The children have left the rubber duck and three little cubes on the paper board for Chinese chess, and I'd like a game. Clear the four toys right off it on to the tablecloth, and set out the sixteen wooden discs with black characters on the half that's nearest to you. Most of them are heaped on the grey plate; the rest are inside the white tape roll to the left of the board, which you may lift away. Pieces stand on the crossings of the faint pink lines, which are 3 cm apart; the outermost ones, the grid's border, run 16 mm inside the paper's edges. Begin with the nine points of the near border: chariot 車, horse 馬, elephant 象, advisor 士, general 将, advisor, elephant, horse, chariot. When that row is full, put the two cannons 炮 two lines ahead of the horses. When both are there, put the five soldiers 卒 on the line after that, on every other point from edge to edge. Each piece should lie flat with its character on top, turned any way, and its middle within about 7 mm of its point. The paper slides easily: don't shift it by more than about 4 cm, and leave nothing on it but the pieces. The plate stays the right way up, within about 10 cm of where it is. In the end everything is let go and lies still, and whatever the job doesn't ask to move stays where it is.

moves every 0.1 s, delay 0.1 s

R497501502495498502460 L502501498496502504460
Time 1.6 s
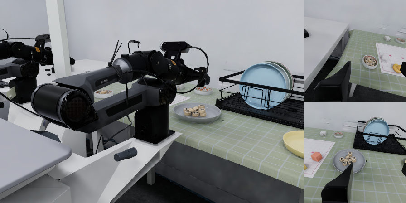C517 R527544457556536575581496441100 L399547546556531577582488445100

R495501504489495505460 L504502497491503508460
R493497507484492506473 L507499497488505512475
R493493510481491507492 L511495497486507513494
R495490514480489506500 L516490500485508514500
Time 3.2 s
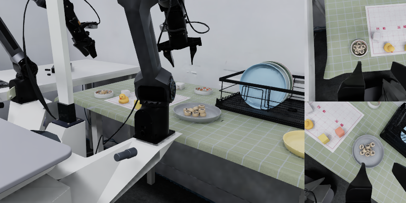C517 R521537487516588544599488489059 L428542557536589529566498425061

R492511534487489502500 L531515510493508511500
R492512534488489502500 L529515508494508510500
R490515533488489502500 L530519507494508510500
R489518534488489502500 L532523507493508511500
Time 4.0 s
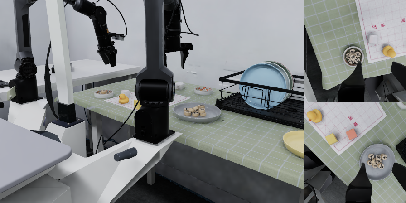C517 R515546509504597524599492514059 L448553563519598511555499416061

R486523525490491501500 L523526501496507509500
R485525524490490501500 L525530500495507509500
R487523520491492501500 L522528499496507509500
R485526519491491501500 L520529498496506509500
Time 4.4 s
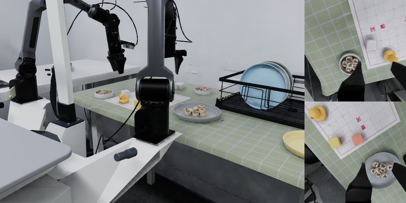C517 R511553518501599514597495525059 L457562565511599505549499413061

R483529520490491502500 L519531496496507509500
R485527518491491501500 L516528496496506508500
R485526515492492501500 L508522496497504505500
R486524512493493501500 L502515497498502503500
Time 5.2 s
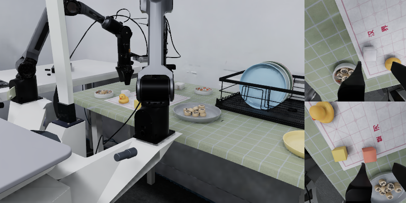C517 R502569528498600500592502539059 L463574564502600499544499410061

R497510501497498500500 L499508498
R499510498 L500508498
R501511497 L500507499
R501512497 L499507499500501500500
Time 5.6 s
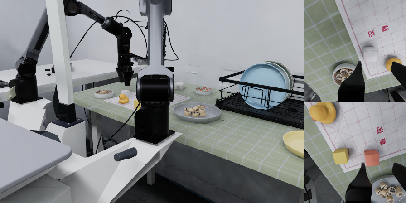C517 R500571529498600498591503541059 L463575564502600499544499410061

R501512496 L499507499
R500511498 L500506499
R501510499500499500500 L500504498
R501508499 L500504498
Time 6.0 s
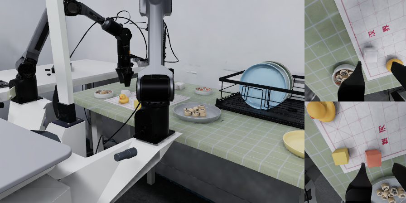C517 R500573529498600497591503541059 L463576564502600500544499410061

R500507498 L500504498
R500505498 L500503499
R501505498 L499503499
R501504499 L499502499
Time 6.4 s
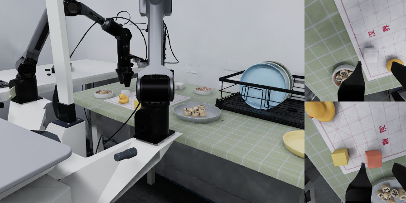C517 R500574528498600498591503542059 L463576564502600500543499410061

R500503499
R500502499
hold
hold
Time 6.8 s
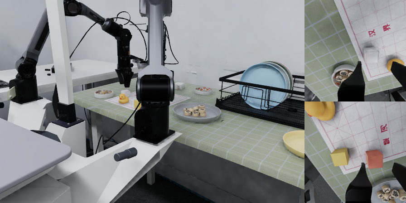C517 R500575528498600497591503542059 L463577564502600499543499410061

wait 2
R502503500500495500500 L501507502501495500500
R504507500500489499500 L501515505501490499500
R504512500501484499500 L501522505500489499500
R504516500501483499500 L500526505500491499500
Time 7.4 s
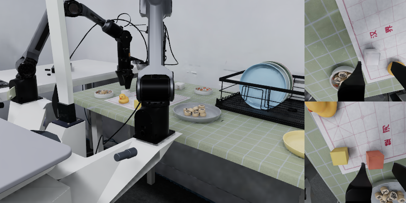C517 R500576528498600497587503549059 L463580564503600500547499412061

R503525500501489499500 L500524503500494499500
R502533501501494499500 L500522503501496499500
R501526501 L501514502
R501515501 L501508502
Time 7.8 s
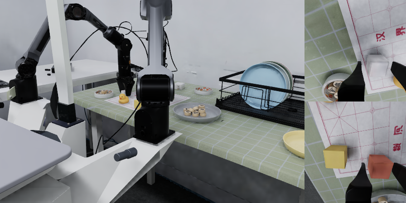C517 R500585527499600498581502559059 L463588565503600500552499414061

R501504502500499500466 L501503501500499500463
R501500502500499500466 L500501502500499500463
R501499501500500500480 L500500502500499500478
R501498502501500500493 L500499502500499500493
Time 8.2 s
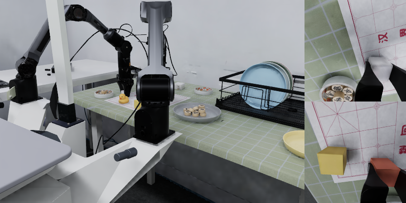C517 R500588527499600498580503559032 L463590565503600500552499415031

R501498502501500500493 L500499502500499500493
R501498502500500500493 L500499502500499500493
R501484503501500500490 L502485502
R501470504 L503471503501500499490
R501473492501509500490 L492470510501496500490
R501480480501517500490 L480474516500493500490
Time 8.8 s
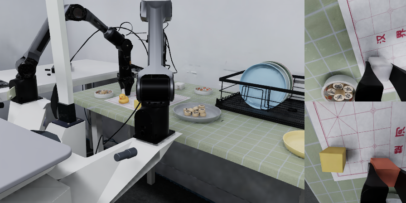C517 R500584528499600499580502559032 L464587565503600500552499415031

R501490468501523500490 L472480526500490500490
R501496463500524501490 L467486530500490500490
R501497474501517500490 L475490522500493501490
R502497476502516500490 L475492521500494500490
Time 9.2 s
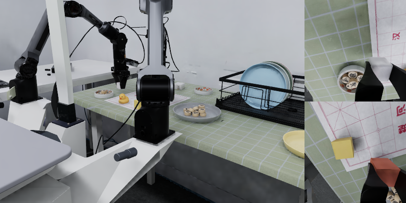C517 R501581518498600497591503540032 L455581573503600501561499421031

R502497473502517500490 L473493524500494500490
R502498473502516500490 L474493523500495500490
R502499473501517500490 L473495528500494500490
R502500473501518500490 L474496529500494500490
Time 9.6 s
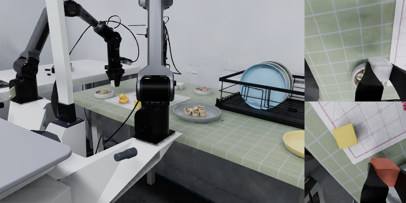C517 R501581510498600498597503524032 L447581581503600501566499425031

R502500476501517500490 L476497527500494499490
R502503476502518500490 L476500529500493499490
R502504477502519500490 L477503530500493499490
R502504482502516500490 L482503524500494499490
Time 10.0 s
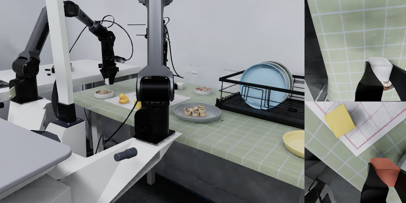C517 R502582501497600499600503505032 L438581590503600502572500430031

R502506488501510500490 L484504520501494499490
R501508493500505500490 L487506517500494499490
R501509494500502500504 L488506516500494499490
R501508495500501499490 L492504514501495498490
